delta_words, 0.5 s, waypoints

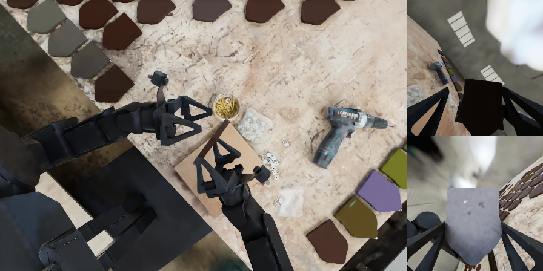R 13 593 23, -46 -33 82, 37 77 52, 93. L -3 572 90, 97 -24 -7, -25 -83 -50, 98. Camera 819, 0 100 10, 100 0 0

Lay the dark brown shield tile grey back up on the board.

R right 19 down 51 near 25 tipnear 17 ccw 2 tipright 25 close 17 L right 66 up 6 away 50 cw 14 tipleft 28 close 5
